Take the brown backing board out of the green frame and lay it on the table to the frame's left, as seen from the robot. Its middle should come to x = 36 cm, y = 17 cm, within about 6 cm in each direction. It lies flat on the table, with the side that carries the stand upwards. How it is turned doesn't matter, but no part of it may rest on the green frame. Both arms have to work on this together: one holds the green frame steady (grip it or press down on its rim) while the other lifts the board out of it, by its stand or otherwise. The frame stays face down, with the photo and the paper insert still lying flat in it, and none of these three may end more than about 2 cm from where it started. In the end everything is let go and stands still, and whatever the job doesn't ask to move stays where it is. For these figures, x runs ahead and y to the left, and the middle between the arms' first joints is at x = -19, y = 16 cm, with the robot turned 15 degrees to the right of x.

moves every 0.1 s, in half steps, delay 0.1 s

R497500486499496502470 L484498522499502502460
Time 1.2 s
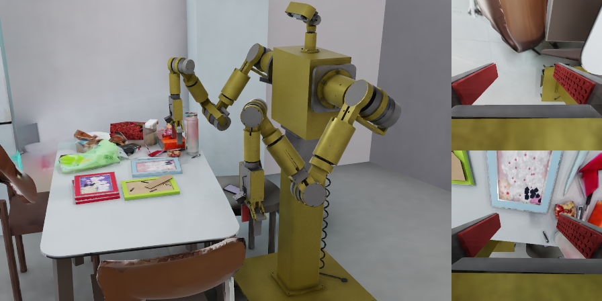C520 R443687792501600499468501595085e481657818 L516685586501600498467503594085e561656591

R487496470495494507470 L465494543500504506460
R484496456492492510478 L450494567500508511460
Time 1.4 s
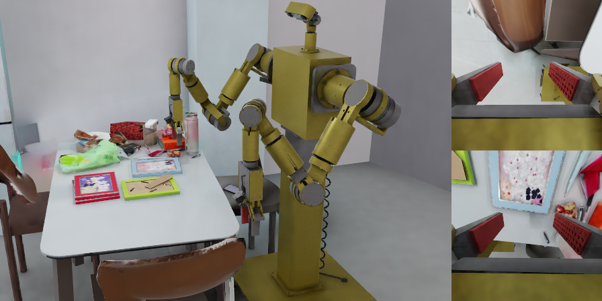C520 R442687790500600499467501594067e481657817 L514685589500600498468502595063e559656593

R481498446492488510500e491494512 L440494585500510513460
R479498441491486512506e490490516 L435496598501514515466
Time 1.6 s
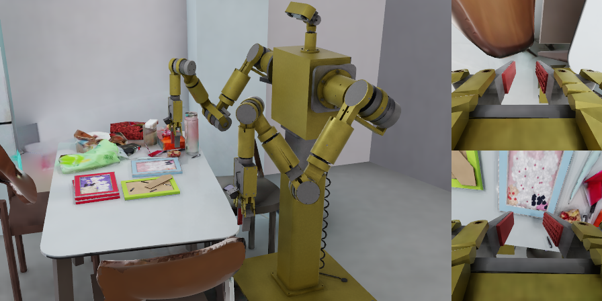C520 R441688784497600496463502593050e481657817 L509685597497600498470501595027e557656597

R479498441491486512500 L434496606501518520480e484504533
R480498438491486512500 L435496609503518522500e490506528
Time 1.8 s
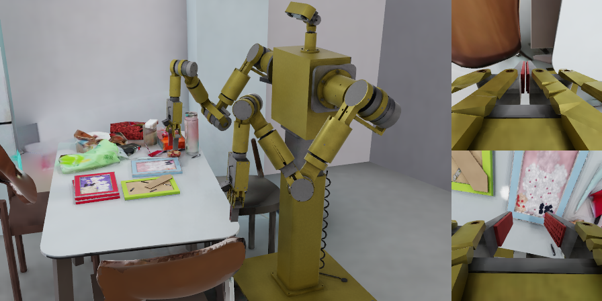C520 R439688778493599493458503591052e480657818 L501685608490600499475499597001e554657602

R479496435491486512500 L438498607501518522500
R477498434491486512500 L440500612503520522500
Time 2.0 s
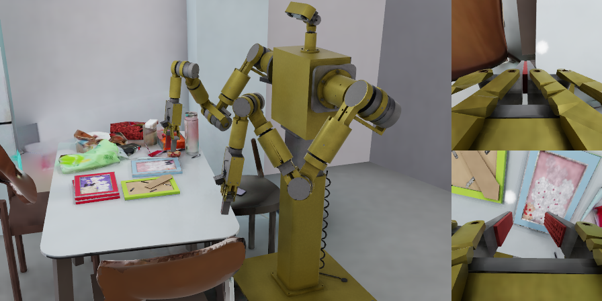C520 R436688771489599490453504588052e480657817 L494685619483598501482496598000e553657605

R477498434491486514500e494494506 L444502614502522524500
R479498435491486514500e492492510 L447502613502520524500
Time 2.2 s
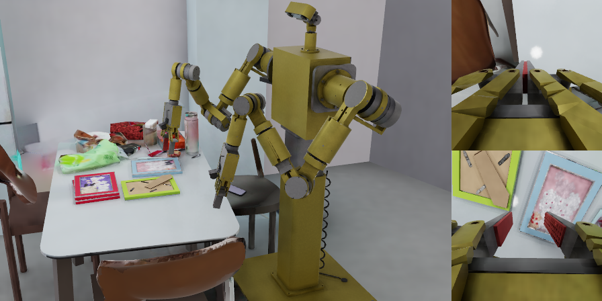C520 R435688766486598487449504586052e480657815 L489685628477597503487494599000e553658609

R477500439491488512500 L449504613504522525500
R478500437491486512500 L450506614503522527500e509512512
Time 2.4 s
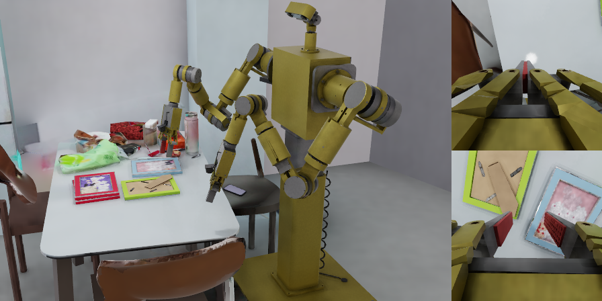C520 R432689757482597482443505582052e479656816 L482685644466594507498492600000e553660613

R479500435491486512500 L452508615501522526500e508512513
R480502438490486511500e489490513 L454508615501524526500
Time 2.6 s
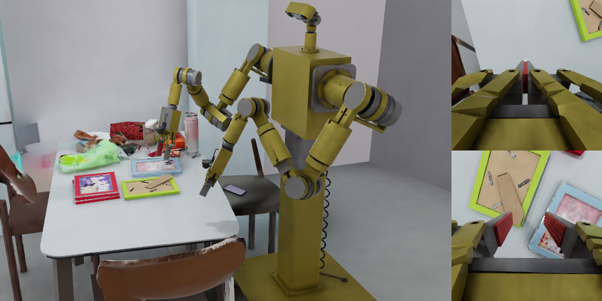C520 R430689750479595478439504579052e479656816 L476686657457590511507491599000e554662615

R481504436490486511500e486486521 L457512614503524527500
R477506441493486512500 L458514617503524527500
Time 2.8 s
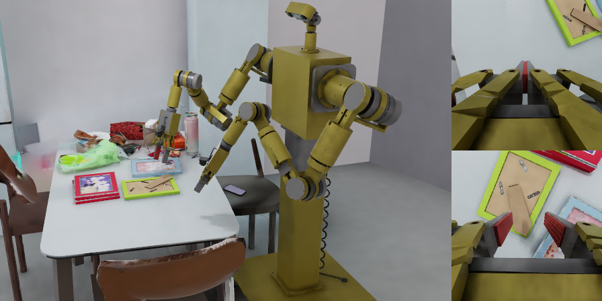C520 R428690742476593473434505575052e478655816 L470687669449585516516491598000e556664617

R477506439491486512500 L459516615503524527500
R480510438490486511500e491490514 L455518613502526529500e533528539
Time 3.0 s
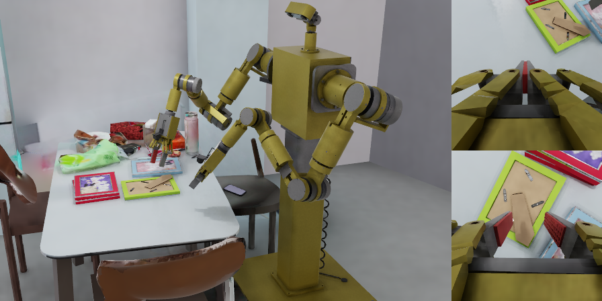C520 R425692736474592470430503571052e478654817 L465689682442579522526492596000e558666620

R480514438491486514500e484484522 L455522613502526529500e536530547
R482520455493488512500 L458526600504522525500
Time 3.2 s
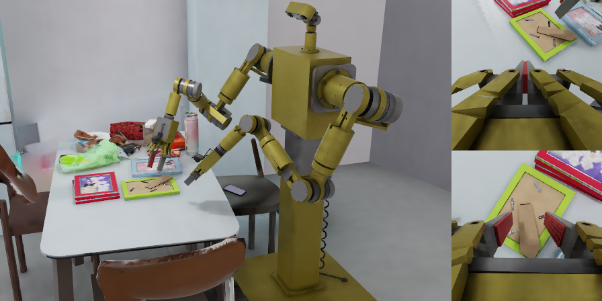C520 R424694728472589464425503567052e477654818 L459692694437572529536495593000e561669623

R486522461495490509500 L459526583503520522500
R492522476495492507500e489486526 L463524555502514518500e522514523
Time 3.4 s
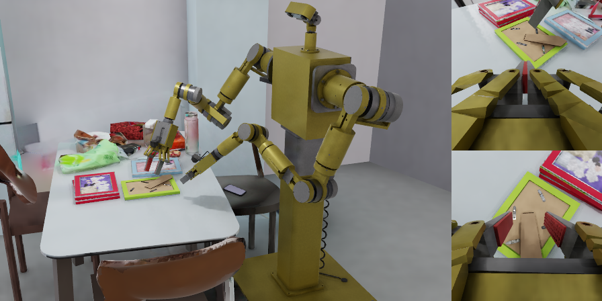C520 R422696724469587461423501564052e476653820 L454695704433565535544497590000e563670626

R494518487494494504500e483478541 L467522533501512515500e523514525
R493508502 L483510517502506507500
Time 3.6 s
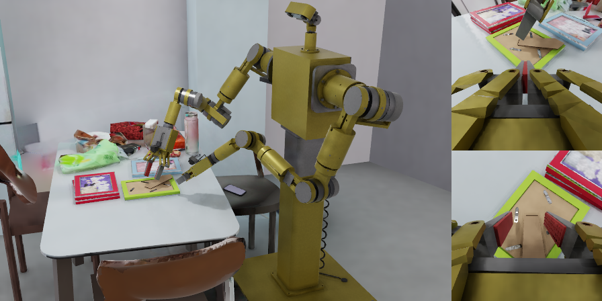C520 R422700721469586459421501561052e476653822 L450698709431561539549500587000e565671629

R496496499 L499498504
R497492497 L501492504
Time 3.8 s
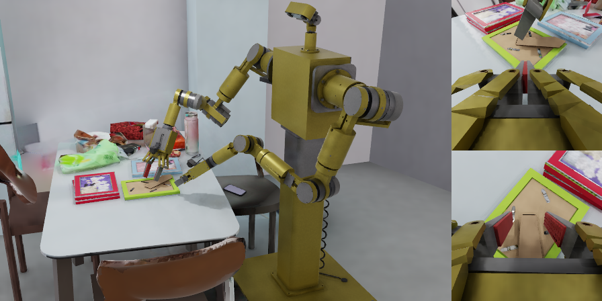C520 R421701722469586459420500561052e475652824 L449700710431560539550500587000e566672630

R497492497 L501492504
R497492497 L501492504
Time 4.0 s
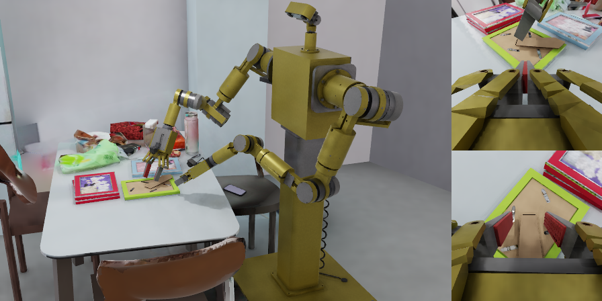C520 R421701722469586459420500560052e475652824 L449700710431560539550500587000e566672630

R499492497 L501494504
R499494497 L499496502
hold
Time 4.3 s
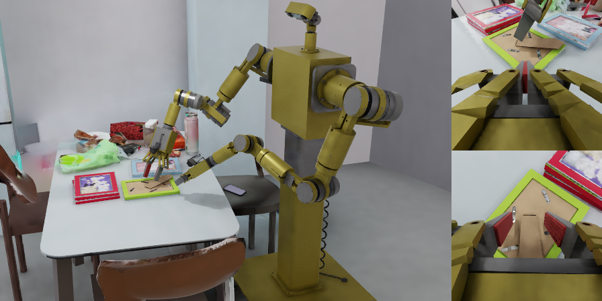C520 R421701722469586459420500560052e475652824 L449699710431560540550500587000e566672630

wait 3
R497510503 L499500508
R494520506 L498502516
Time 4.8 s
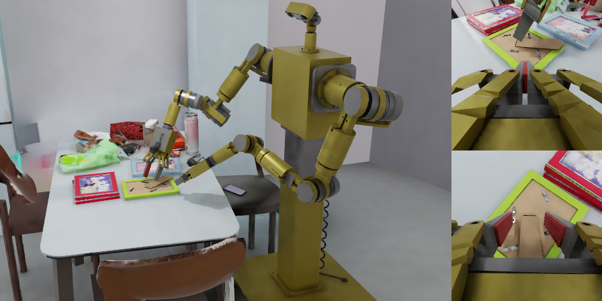C520 R421700721469585458420500560052e475652824 L449699711430560540550500587000e566672630

R496528505501502503500 L500518513
R499534502e496494518 L500534506502500501500e524514517
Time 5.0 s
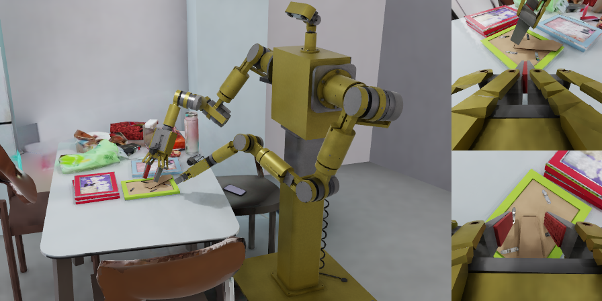C520 R420702721468585458421500561052e476652825 L449699712430559540550500587000e566672631

R504528499e489486517 L500528500e526514518
R498516506 L503520499
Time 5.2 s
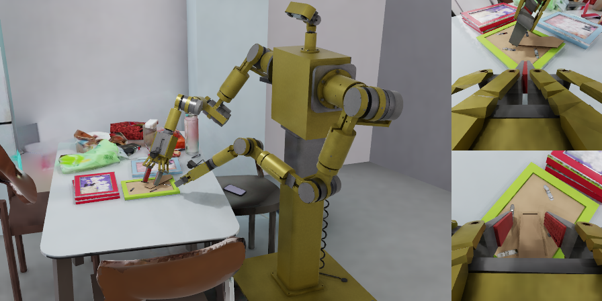C520 R421705721468585458421500561052e476652826 L449702713430559540550500587000e568673633

R499506502 L502508501
hold
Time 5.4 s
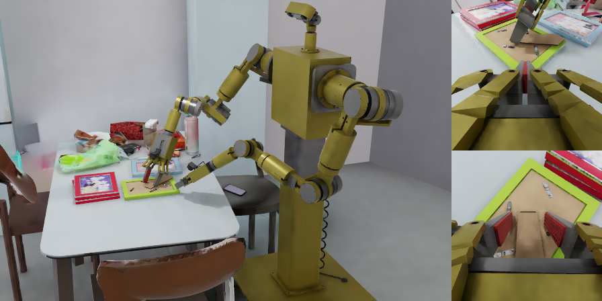C520 R420707722467585458421500561052e475651827 L449704713430559541550499587000e570674634

hold
hold
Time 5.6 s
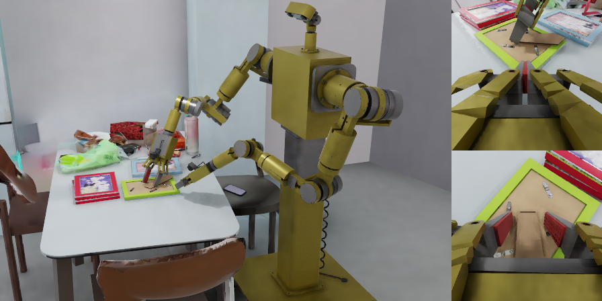C520 R420707722467585458421500561052e475651827 L449704713430559541550499587000e570674634

R500502500 L498502499
R502506501 L498506499
R503508503 L498508499
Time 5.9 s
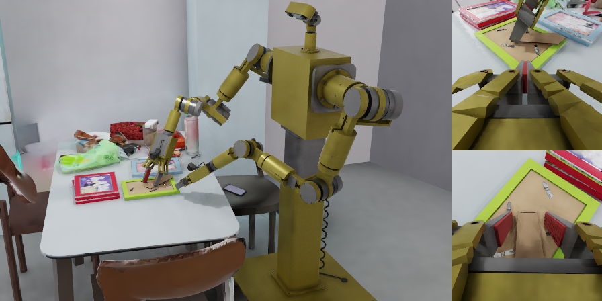C520 R420707722467585458421499561052e475651827 L449705713430559540550499587000e570674634

R501506503 L498508499
R500506500 L500508500
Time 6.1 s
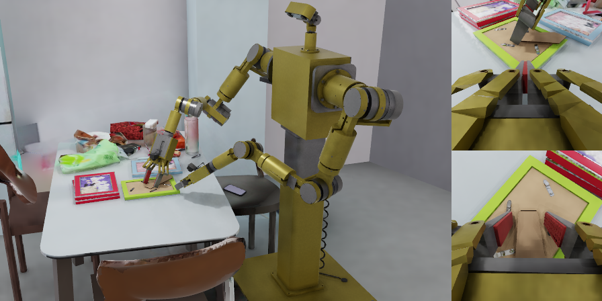C520 R420708722467585458421500561052e476652827 L449705713430559541550499587000e570674634

R500506500 L500506500
R500504500 L500506500
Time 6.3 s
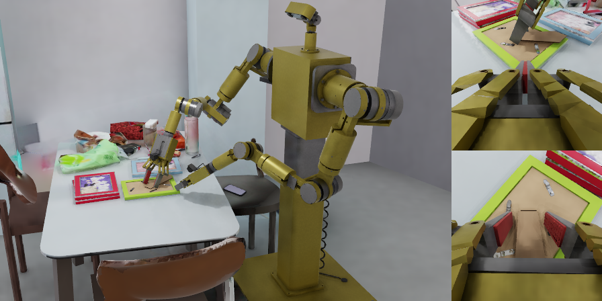C520 R420708722467585458421500561052e476652827 L449706713430559541550500587000e570674634

L500504500e507504509
Re494492504 Le507504509
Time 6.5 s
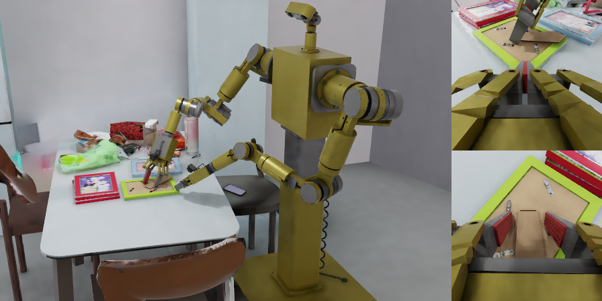C520 R420708722467584458421499561053e476652828 L449706713430559541550500587000e570674634

Re494492504
hold
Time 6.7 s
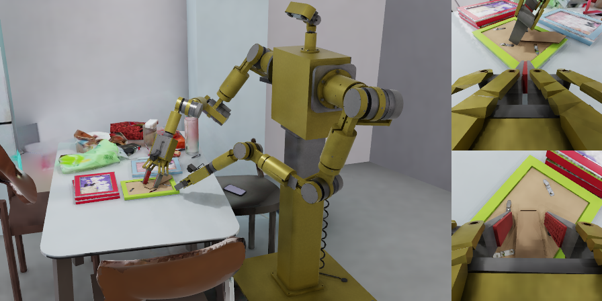C520 R420708722467584458421499561053e475651828 L449706713430559541550500587000e571674635

hold
hold
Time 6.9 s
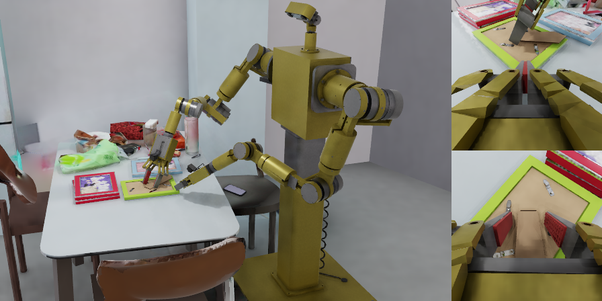C520 R420708722467584458421499561053e475651828 L449706713430559541550499587000e571674635

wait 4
R501500503500500500496
R501498503
R501498503500500500467
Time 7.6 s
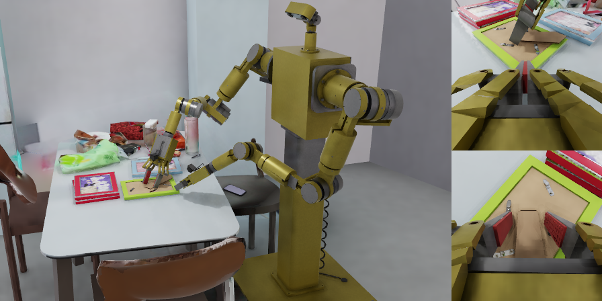C520 R420708722467584458421499561053e475651828 L449706713430559541550499587000e571674635

R499498502500500500469
R499500502500500500480
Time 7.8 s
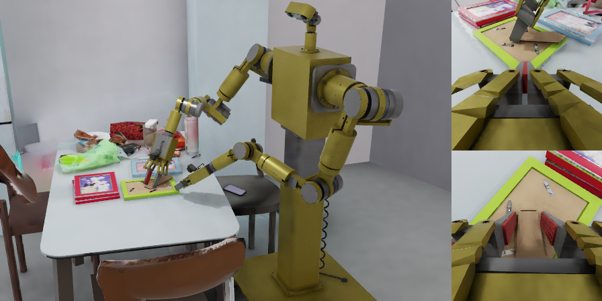C520 R420708722467584458421500561040e475651828 L449706713430559541550500587000e571674635

R501500503500500500484 L500502500
R498494499500500500483
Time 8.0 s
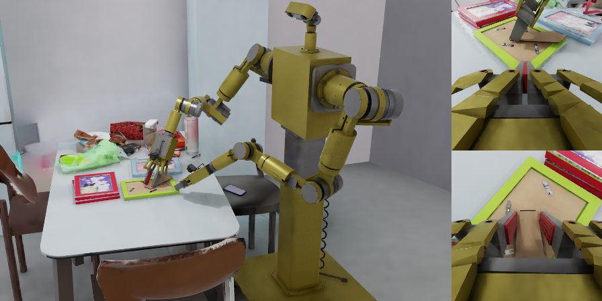C520 R420708722467584458421500562037e475651828 L448706713430558541550499587000e571674635

R497488497500500500484
R497476497
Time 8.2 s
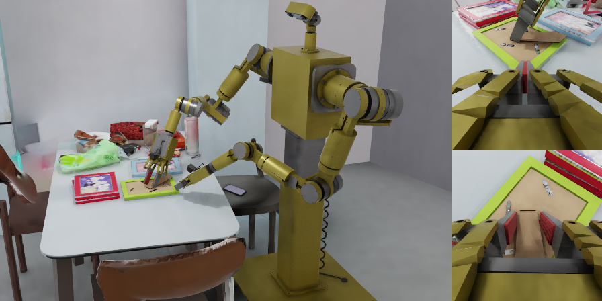C520 R420708722467585458421500562037e475651828 L448706713430558541550499587000e571674635

R498468499
R498466499
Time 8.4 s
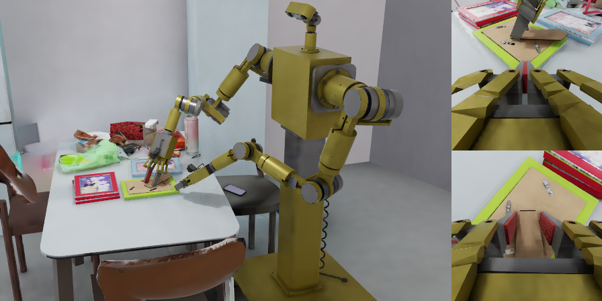C520 R420706723467585459421500562037e474650828 L448706713430558541550499587000e571674635

R498466499
R500472500
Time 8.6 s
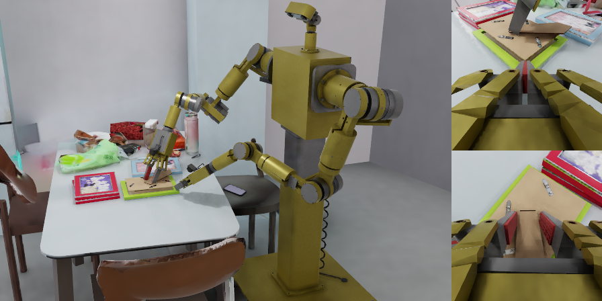C520 R420702723467585459421499561037e473648828 L448706713430558541550499587000e571674635

R500480500
R498490499
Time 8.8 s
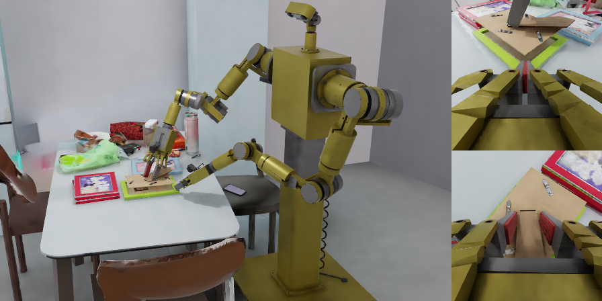C520 R420700723467585459421499561037e472647827 L448706713430558541550499587000e571674635

hold
hold
